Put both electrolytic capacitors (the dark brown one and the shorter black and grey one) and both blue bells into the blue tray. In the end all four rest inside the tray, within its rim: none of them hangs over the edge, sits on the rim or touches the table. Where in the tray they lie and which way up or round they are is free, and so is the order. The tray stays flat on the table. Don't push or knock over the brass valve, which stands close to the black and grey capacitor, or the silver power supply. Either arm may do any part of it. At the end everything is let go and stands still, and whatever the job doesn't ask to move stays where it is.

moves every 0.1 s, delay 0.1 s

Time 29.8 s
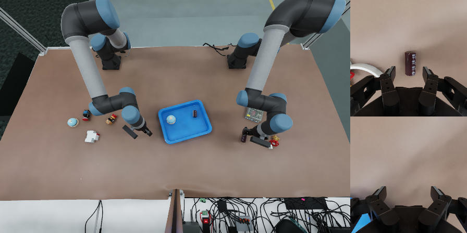C570 R441719303500600500423500564084 L612717293500600500408500539053

R389498479
R353499483500502500500
R385499490
R352499498
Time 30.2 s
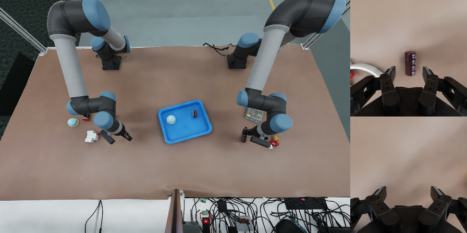C570 R411719297500600500424500565084 L612717293500600500408500539053

R386499502
R356499513
R390500513
R365500525500502500500
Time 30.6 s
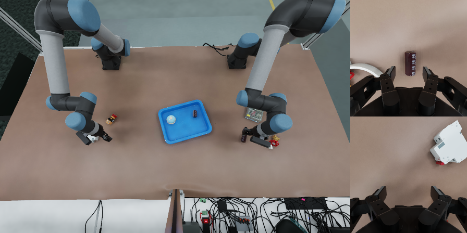C570 R379719297500600500425500566084 L612717293500600500408500539053

R398500522
R379500535
R369501547
R394501541
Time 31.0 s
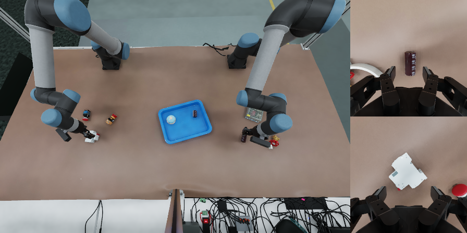C570 R351719302500600501425500567084 L612717293500600500408500539053

R393501549499501500500
R402501551
R413501550500502500500
R431501542
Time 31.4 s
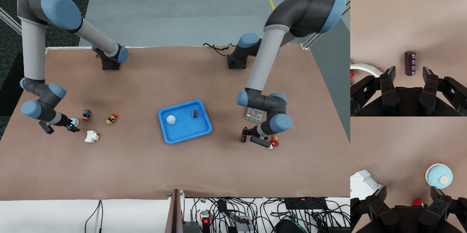C570 R324719313500600500426500567084 L612717293500600500408500539053

R455500530
R474500519
R487500510
R494500505
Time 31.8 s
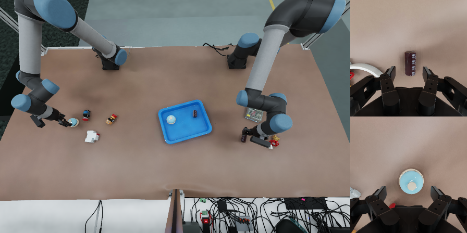C570 R311720321501600501427500568084 L612717293500600500408500539053

R497500503
R498500502
R499499501
hold
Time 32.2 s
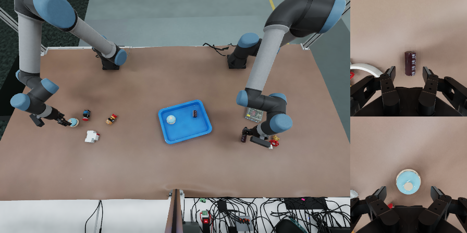C570 R310720322500600501427500568084 L612717293500600500408500539053

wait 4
R501506500 L499505501
R501511500 L499511501
R501515500 L498515501500499500500
R502518500 L498518501
R502519500 L498519501
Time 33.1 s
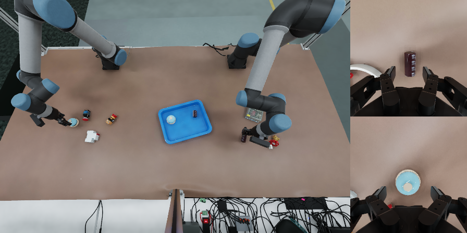C570 R310721322500600500427500568084 L612718293500600500408500539053

R502519500 L499519501
R502518500 L499518501
R501517500 L499517501
R501516500 L499516501
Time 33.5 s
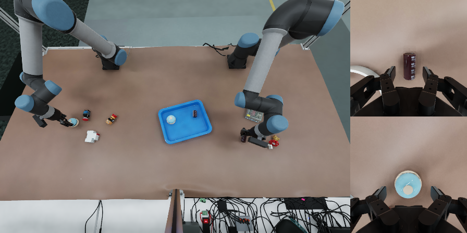C570 R310724322500600500427500568084 L612722293500600500408500539053

R501514500 L500515501501499500500
R501513500 L500513501
R502512500 L500512501
R502511501 L500511501
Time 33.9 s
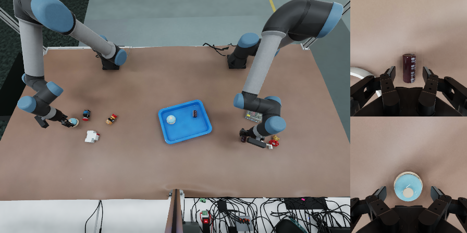C570 R310727322500600500427500568084 L612725293500600500408500538053

R502510501 L500510501
R502510501 L500509501
R501510500 L500509501
R501509500 L500508501
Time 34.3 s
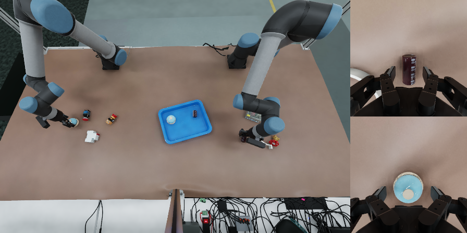C570 R310729322500600500427500568084 L612727293500600500407500538053

R501509500 L500508501
R501508500 L500508501
R501508501 L500507501
R502508501 L500507501
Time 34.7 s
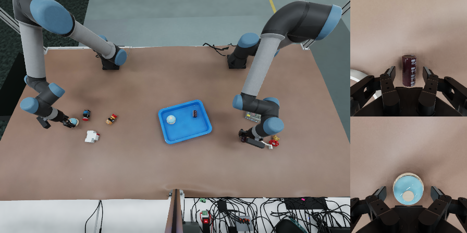C570 R310730322500600500427500568084 L612728293500600500407500538053

R502507501 L500507501
R501507501 L500507501
R501507501 L500507501
R501507500 L500507501
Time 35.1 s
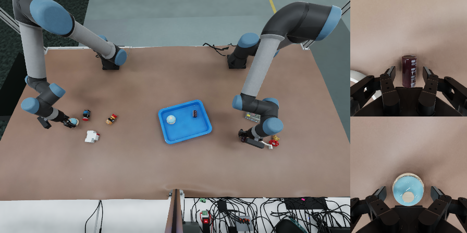C570 R310731322500600500427500568084 L612729293500600500407500538053

R501508500 L500507501
R501508500 L500507501
R501507501 L500506501
R501506501 L500505501
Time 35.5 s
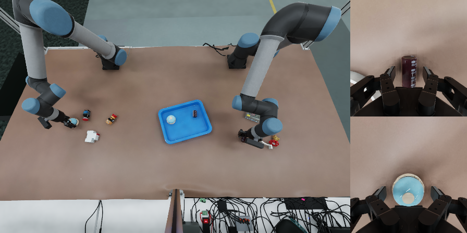C570 R310732322500600500427500568084 L612730293500600500407500538053

R502505501 L500504501
R501504501 L500504501
R501504501 L500503501
R501504500 L500502501
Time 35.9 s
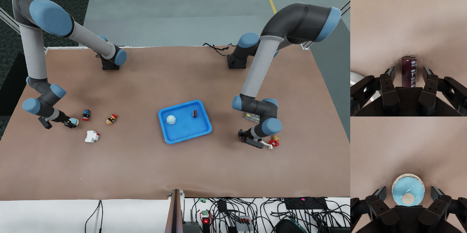C570 R310733322500600500427500568084 L612731293500600500407500538053

R501503500
hold
hold
hold
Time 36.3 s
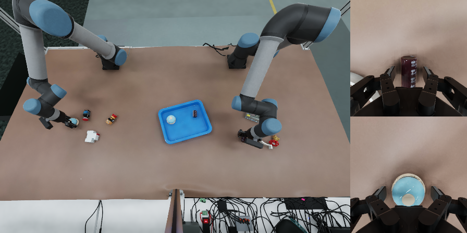C570 R310734322500600501427500568084 L612732294500600500407500538053

hold
hold
R500498500499500500460 L500499500500500500460
R500498500499500500460 L500499500500500500460
R500498500499500500460 L500499500500500500460
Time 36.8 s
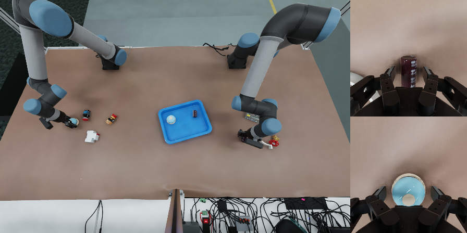C570 R310734322500600501427500568084 L612732294500600501407500538053

R500498500500500500460
R499498500500500500460 L500499500499500500462
R499498500500500500460 L500498499499500500472
R499498500500500500460 L500498499499500500472
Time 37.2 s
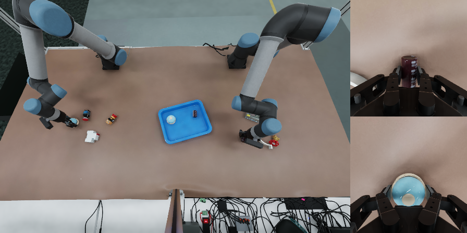C570 R310734322501600500427500568061 L612732294500600501407500538028

R499498500500500501460 L500498499500500500472
R499493499 L500492499
R499487499 L500487500
R500482499 L500481499
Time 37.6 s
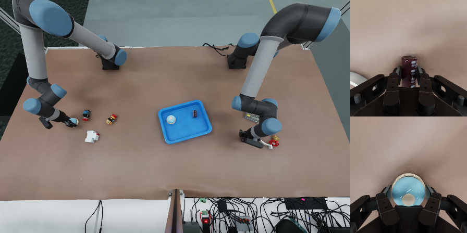C570 R310733322500600500427500568061 L612731294500600500407500538028

R500479499 L500477499
R501477500 L500475498
R501479500 L500477498
R501479500 L500476498
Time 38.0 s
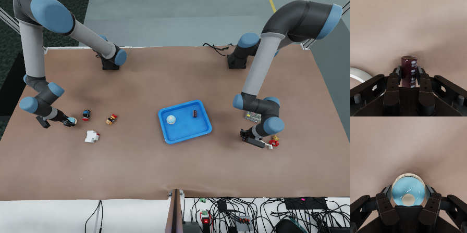C570 R310728322500600500427500568061 L612727294500600501407500538028

R501478499 L499476498
R500477499 L499475498
R500476499 L499474498
R500475499 L500473498
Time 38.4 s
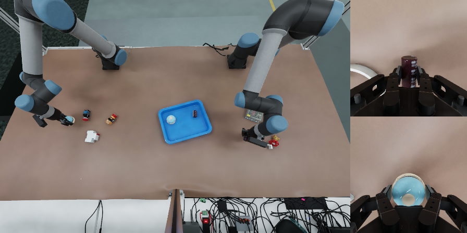C570 R310723322500600500427500568061 L612722294500600501407500538028

R500477499 L500475498
R500483499 L500481498
R501489499 L500487498
R501494499 L500492499
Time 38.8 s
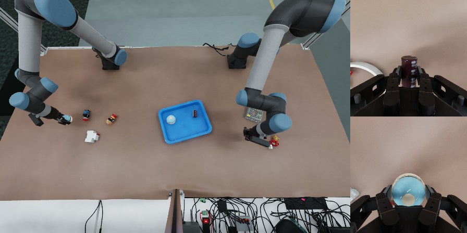C570 R310717322500600500427500568061 L612716294500600501407500538028

R501497499 L500495499
L500496499
L500498499
hold
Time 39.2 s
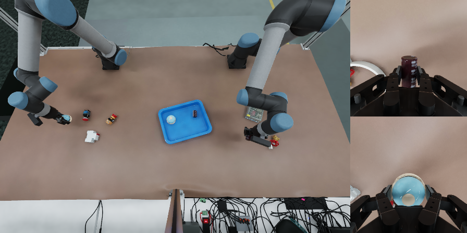C570 R310716322500600500427500568061 L612715294500600501407500538028

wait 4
L496501500
L484502501500497500490
L467502503500494500490
L445503506500490500490
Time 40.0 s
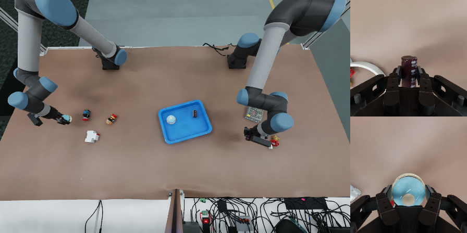C570 R310716322500600500427500568061 L611714294500600500407500537028

L424503510500487500490
L406504515500483500490
L392505521500481500490
L382506528500479500490
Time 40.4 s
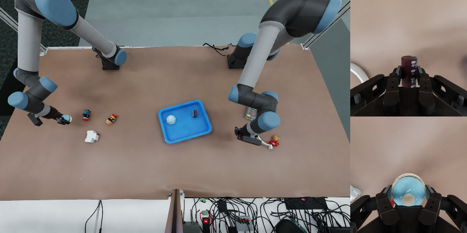C570 R310716322500600500427500568061 L595714295500600500404500527028

L377506535500478500490
L377506541500478500490
L382506545501478500490
L392506547501480500490
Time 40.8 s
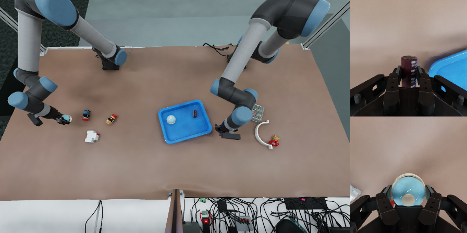C570 R310716322500600500427500568061 L566715303500600500400500510028

L405506545501482500490
L422505540501485499490
L442505532500489499490
L462504522500493499490
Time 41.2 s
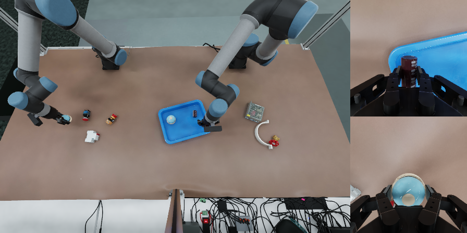C570 R310716322500600500427500568061 L543716313499600500400499494028

L478504513500496499490
L489503507
L494503504
L497503502
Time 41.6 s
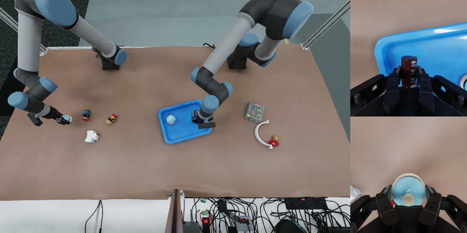C570 R310716322500600500427500568061 L536716317500600500401500490028

L498503502
L499503501
L500503501
hold
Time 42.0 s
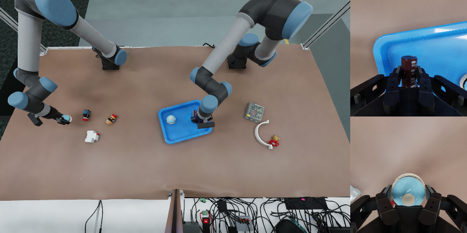C570 R310716322500600500427500568061 L536716317500600500401500489028

hold
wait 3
R504500496
R516499485500499500490
R536498467500498500490
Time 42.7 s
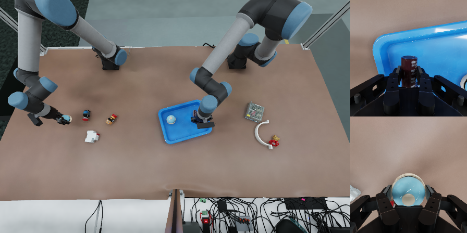C570 R310716322500600500427500568061 L536717317500600500401500489028

R562497446500496500490
R593496428500495500490
R581496439500495500490
R607496431500495500490
